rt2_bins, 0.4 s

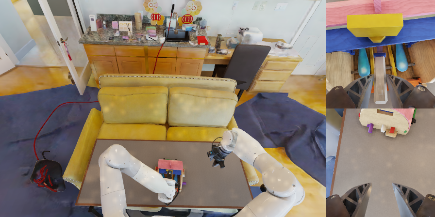R 431 -275 418, -4 17 -98, 98 21 -1, 33. L 333 5 296, 44 -6 -89, -14 -99 -1, 19. Camera -59 54 1451, 67 1 -74, 5 -100 3

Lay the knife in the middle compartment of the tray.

0 128 128 128 128 128 128 154 140 123 117 125 116 141 255
